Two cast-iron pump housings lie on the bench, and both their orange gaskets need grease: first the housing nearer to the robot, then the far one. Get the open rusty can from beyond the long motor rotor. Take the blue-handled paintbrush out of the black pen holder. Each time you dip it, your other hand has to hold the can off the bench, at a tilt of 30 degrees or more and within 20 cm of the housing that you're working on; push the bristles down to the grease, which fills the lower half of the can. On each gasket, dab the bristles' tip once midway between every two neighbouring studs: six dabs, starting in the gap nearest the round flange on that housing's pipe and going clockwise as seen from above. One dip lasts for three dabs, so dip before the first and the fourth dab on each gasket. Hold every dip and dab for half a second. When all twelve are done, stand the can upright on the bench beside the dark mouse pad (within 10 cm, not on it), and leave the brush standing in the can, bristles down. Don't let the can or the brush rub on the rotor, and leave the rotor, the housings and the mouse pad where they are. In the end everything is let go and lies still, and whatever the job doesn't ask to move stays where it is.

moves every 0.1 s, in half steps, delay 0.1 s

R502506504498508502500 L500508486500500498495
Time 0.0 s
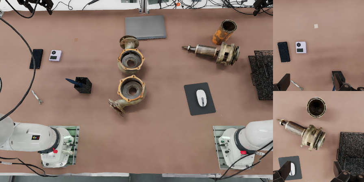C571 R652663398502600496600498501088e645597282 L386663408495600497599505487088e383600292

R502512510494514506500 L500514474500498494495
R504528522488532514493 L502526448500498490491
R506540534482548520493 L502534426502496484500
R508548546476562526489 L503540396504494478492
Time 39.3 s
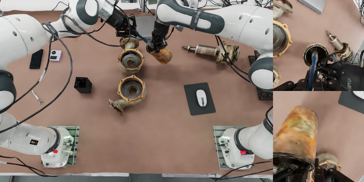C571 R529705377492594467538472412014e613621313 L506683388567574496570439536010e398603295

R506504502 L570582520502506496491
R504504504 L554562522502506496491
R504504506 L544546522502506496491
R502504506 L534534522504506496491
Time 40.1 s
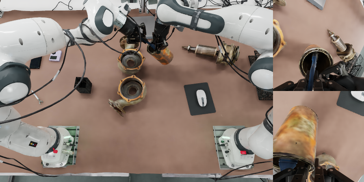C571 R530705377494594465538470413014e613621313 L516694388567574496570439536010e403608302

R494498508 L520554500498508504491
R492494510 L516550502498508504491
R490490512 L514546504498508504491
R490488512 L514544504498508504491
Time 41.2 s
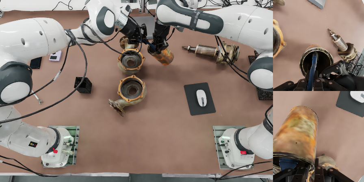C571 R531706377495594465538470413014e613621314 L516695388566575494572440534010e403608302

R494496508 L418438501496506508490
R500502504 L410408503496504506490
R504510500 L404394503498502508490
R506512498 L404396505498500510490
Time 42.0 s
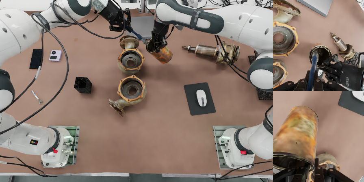C571 R529704378494594467539472412014e613621313 L492674392558582495576449541010e396601293

R506510500 L464562556486458558490
R504508500 L486562564486454560490
R504504502 L502572574486454560490
L505584582486454560490
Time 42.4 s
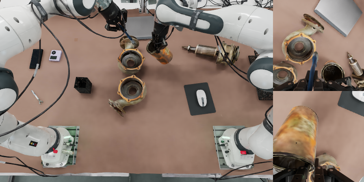C571 R529705377494594467539471412014e613621313 L486681396531595500574475562010e400604297

L505606582488460550490
L503624578492468542490
L500620562496480526490
L494608544498490516490
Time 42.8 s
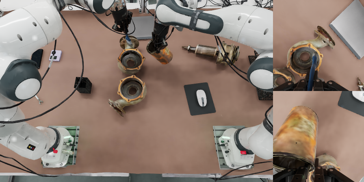C571 R529705378494594467539471412014e613621313 L488695403511599499565493576010e408612307

L490582532500496510490
L486560526502498508490
L486546522504500506490
L486542518504500506491
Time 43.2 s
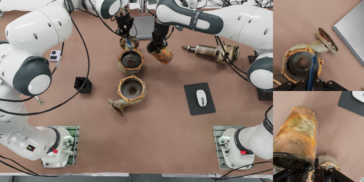C571 R530705378494594467539471412014e613621313 L489703405509600498563495577010e411617311

L486540516502502506491
L484540514502502508490
L484558506498504506491
L486576500492504506491
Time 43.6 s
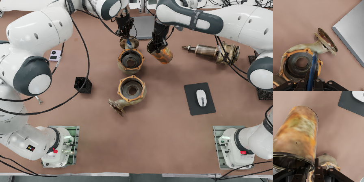C571 R530705378494594467538471412014e613621314 L489704405510600499563494577010e411617311

L486574500492504506490
L486574500492506506491
L486574500492506506491
L486574500492506506490
L486572500492506506490
L486572500492504506491
L486572500492504506491
L486572500492506506490
L492532512492504510491
L500490526492504516491
L526472506492480514491
L554460488496456508490
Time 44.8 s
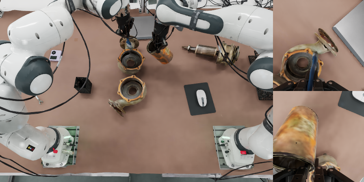C571 R530705378494594467538471412014e613621314 L490702405507600496562498578010e413618311

L574486470500436504490
L580514455500428502490
L554542468500446502490
L526558486500468502490
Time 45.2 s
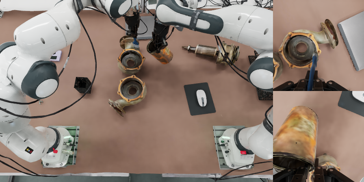C571 R530705378494594467538471412014e613621314 L504698398508600500533498594010e417619310

L498562504500486504490
L484560516498494504490
L484554518
L490550516
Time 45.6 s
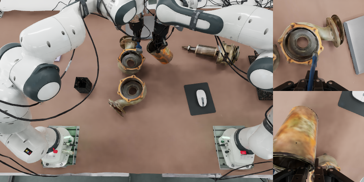C571 R530705378494594467538471412014e613621314 L505703397508600500528498596010e418619309

L494546514
L494544514
L494560506494502502490
L492580498490504504490
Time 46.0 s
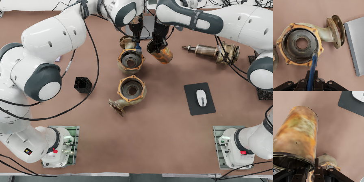C571 R530705378494594467538471412014e613621314 L505705397508600500527498596010e419620309

L492580500490504504490
L492578500490504504490
L492578500490504504491
L492578500490504504491
L492578500490504504490
L492578500490504504491
L492578500490504504491
L492578500490504504490
L502534506486508502491
L510490512482512502491
L508470470486522498491
L508456436496530494490
L505474402500536490490
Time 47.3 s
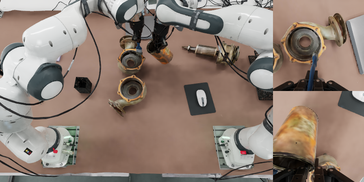C571 R530705378494594467538471412014e613621314 L506702395508600496531502595010e419620309

L495492376502540490490
L481522400502530494490
L472546434502522498490
L474558470500514500490
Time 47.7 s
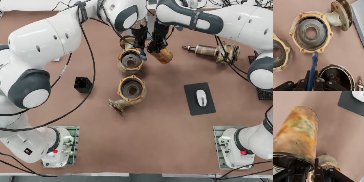C571 R530705378494594467538471412014e613621314 L510698380512599496545498590010e415613302

L482560494498510500491
L488554504498508500491
L492544508498508500490
L494538510498508500490
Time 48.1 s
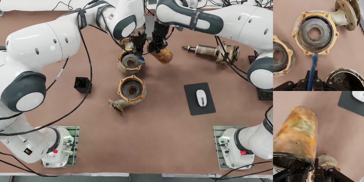C571 R530705378494594467538471412014e613621313 L508704377512599497546498589010e414610300

L494538512498508500491
L488556510496506504491
L480572508494504508491
L480572508494504508490
L480572508494504508490
L480572508494504508491
L480572508494504508491
L480572508494504508491
L482572506494504508491
L482572506494504508490
L482572506494504508490
L478564512492508510491
L472558518490514512491
L462510508492520504491
L452462500496524494490
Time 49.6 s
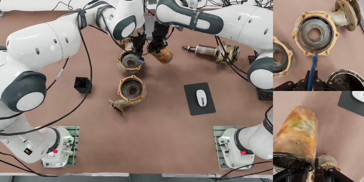C571 R530705378494594467538471412014e613621313 L507705378511599496548498588010e412610299

L436434506506534476490
L426410512516544460490
L408408513524552450490
L394420511528556448490
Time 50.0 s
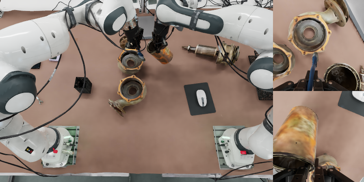C571 R530705378494594467538471412014e613621313 L502692381529596497561484577010e405605294

L396438509530556448490
L406450511528556450490
L450458526528554452490
L490460542528552454491
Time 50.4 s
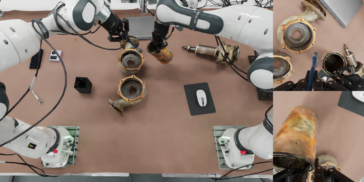C571 R530705378494594467538471412014e613621313 L489680384555583499570454555010e395599285

L542478540524544462490
L580494537520536470490
L598532531512524480490
L604566529506516488491
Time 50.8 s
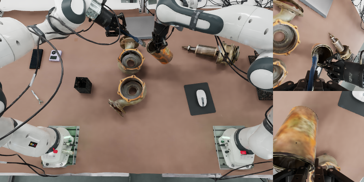C571 R530705378494594467538471412014e613621313 L494676387568573498568438538010e395599287

L600592527504510494490
L594604525504508496491
L584596525504508496490
L574586524502508496490
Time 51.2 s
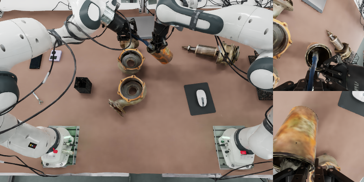C571 R530705378494594467538471412014e613621313 L507688387569573497569437536010e400603294

L558564524502506496490
L548548524504506494491
L538534522504506494490
L534530520504506494491
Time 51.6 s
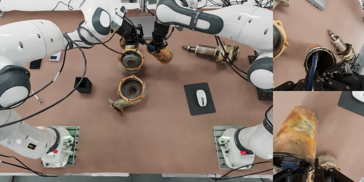C571 R530705378495594467538471412014e613621314 L513696388569572496569437536010e404606299

L530542508500506500490
R496498498 L528558496498506504491
R494496498 L526556496498506504491
R490492500 L522552498498506504491
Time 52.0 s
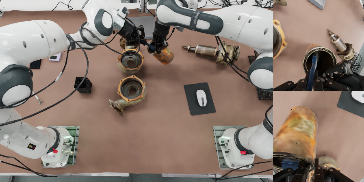C571 R531707377496594466538470412014e613621314 L514698387569572496569437536010e405607300

R488486502 L518548502498506504491
R486484504 L516544504498506504490
R486482504 L516544504498506504490
R484482504 L516544504498506504490
R484482504 L516544504498506504490
R484482504 L516544504498506504490
R484482504 L506540506498510506490
R484482504 L496538508498512508490
R484484504 L464502502496512510490
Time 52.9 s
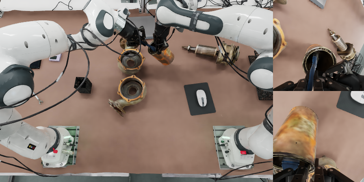C571 R531707377496594466538470412014e613621313 L515698387568573496569437535010e405607300

R486484504 L434470494494508510491
R490490504 L414440491494506510490
R496498504 L404414489496504508490
R504512502 L398402489498502508490
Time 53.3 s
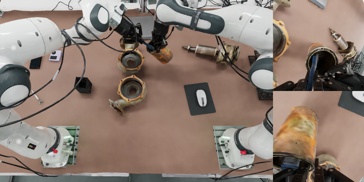C571 R529703378494595468539473412014e613621313 L507690388567574492571439535010e401605297

R506520500 L398402487500500510490
R506524500 L396444475498492520490
R506524500 L394486465496484528490
R506524500 L414524447492472542490
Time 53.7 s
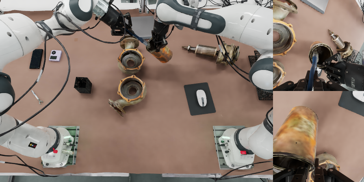C571 R529702378494595468539473412014e613620313 L496676387565576495572441537010e396600289

R506524500 L434544434488464554490
R506524500 L470546434486458562491
R506524500 L502540438484456562490
R506522500 L518544448486456562491
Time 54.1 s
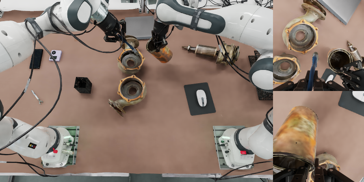C571 R529703378494595468539473412014e613621313 L488681377539592499575468558010e394597281

R504516500 L518550460484458560490
R502506498 L516572480488464552491
L516596496490470542490
R496494498 L512610512494482528490
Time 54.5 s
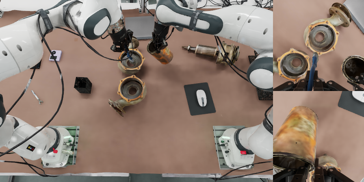C571 R530706378495594467538471412014e613622314 L490687367514599499566491574010e398599282

R496492498 L506612518496490516490
R496492498 L502590524500498508490
R496492498 L498570522
R496492498 L494552518502502506491
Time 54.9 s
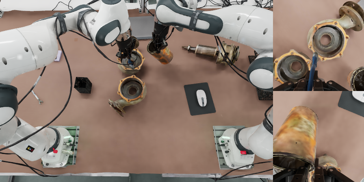C571 R530706378495594467538471412014e613622314 L492701367510599497563496577010e402601288

R496492498 L492540516502502506491
R498492498 L494534516502502506491
R498492498 L494534516
R500492500 L492548510498504506490
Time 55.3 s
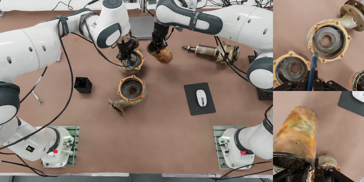C571 R530706378495594466538471412014e613622314 L492703367510599497563496577010e403601288

R500492500 L490562502494506506490
R500492500 L490560502494506506490
R500494500 L490560502494506506491
R502494500 L490560502494506506491
L490560502494506506491
L490560502494506506490
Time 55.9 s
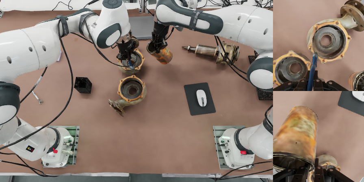C571 R529705378494594467538471412014e613622314 L491703367510599497563496577010e403601288

L490560502494506506490
L490560502494506506491
L490560502494506506491
L496520514492506510491
L500480524490508512491
L464460528490482510491
L432444536492456504491
L404464551496436500491
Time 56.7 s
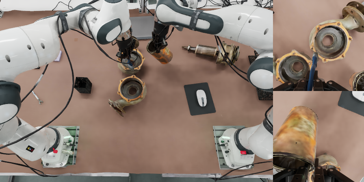C571 R529705378494594467538471412014e613622314 L490699368508600495560500580010e402601289

L388484555498426498491
L412516537498446500491
L448544522498466500491
L482556504498486500491
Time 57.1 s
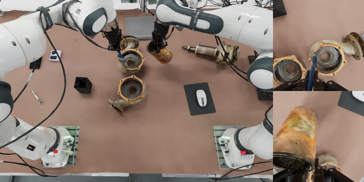C571 R529705378494594467538471412014e613621313 L476696377510599498529499596010e398600286

L500556496498494500491
L502548498
L504542500
L506536502
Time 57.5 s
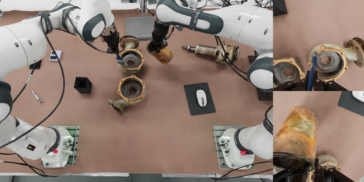C571 R529705378494594467538471412014e613621313 L475701377510599498527499596010e398599286

L506534504
L500548500494504506491
L492564496492506508491
L492564496492506508491
L492564496492506508491
L492564496492506508491
L492562496492506508491
L492562496492506508491
L492562496492506508491
L492562496492506508491
L492562496492506508491
L498522510492510514491
L506482524490516518491
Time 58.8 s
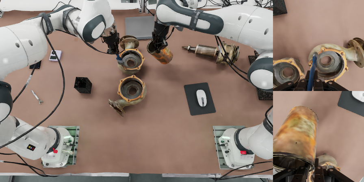C571 R530705378494594467538471412014e613621313 L475702377510599498526499596010e398600287

L500466556494526514491
L497456596498534508491
L491480624504538500491
L483510638506540498491
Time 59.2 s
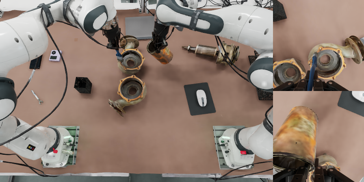C571 R530705378494594467538471412014e613621313 L475693383507600497537500593010e400602291

L481548604504532500491
L486570568500522502491
L494572538500516504491
L500562522500512504491
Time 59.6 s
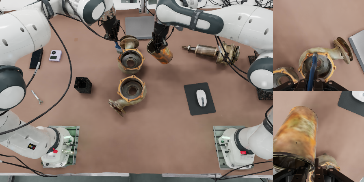C571 R530705378494594467538471412014e613621313 L473697393509600498545498589010e401604297

L498550516500510504491
L496542514502510504491
L494540512502510504491
L494538512502510504491
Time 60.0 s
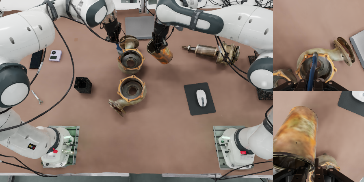C571 R530705378494594467538471412014e613621313 L474702394509600497546498589010e402606299

L490552506496508506491
L486566500494506508491
L486566500494506508491
L486566500494506508491
L486566500494506508491
L486566500494506508491
L486566500494506508491
L486566500494506508491
L486566500494506508491
L486566500494506508491
R510500486500500506490 L486548500494506508491
R520498472502500512490 L486528500494506508491
R544498444504502526490 L490486498494508508491
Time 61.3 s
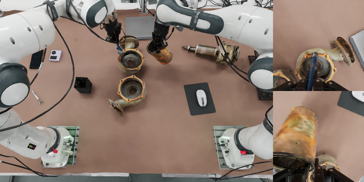C571 R530705376492594466539471413014e615619311 L474702394509600498546498589010e402606299

R548496444506504524490 L490486498494508508491
R575494416508504530490 L494448498494508506491
R591498387510504538490 L518424484500516504491
R603504365512506546490 L542406466502526502491
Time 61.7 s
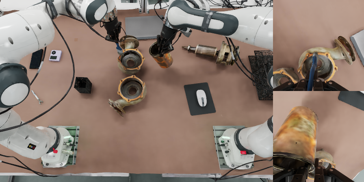C571 R535705368475591466543479412014e624608300 L475697393508600495547500588010e402605298

R619516351516508546490 L572414438506538500491
R629526345518508542490 L593430421506546500491
R623538349518508538490 L605454413508552498491
R615544357518508536490 L609470411508554498491
